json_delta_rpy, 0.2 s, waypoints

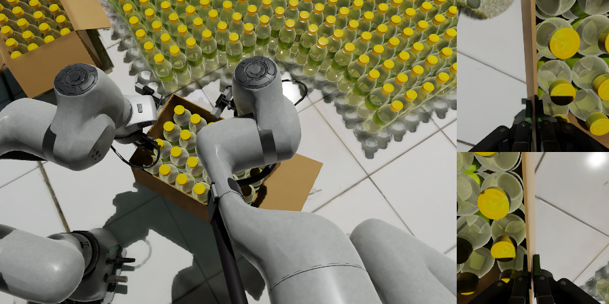R 315 -108 178, 1 -10 -99, 88 -46 5, 8. L 292 216 176, -1 0 -100, -46 -89 1, 9. Camera 57 -47 925, 28 3 -96, 2 -100 -3

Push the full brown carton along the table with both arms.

{"right": {"position": {"x": 6.0, "y": 42.5, "z": 12.8}, "rotation": {"roll": 3.0, "pitch": 0.2, "yaw": 0.3}, "grip": 0.00}, "left": {"position": {"x": 13.3, "y": 41.7, "z": 11.5}, "rotation": {"roll": 0.5, "pitch": -0.8, "yaw": 0.6}, "grip": 0.00}}
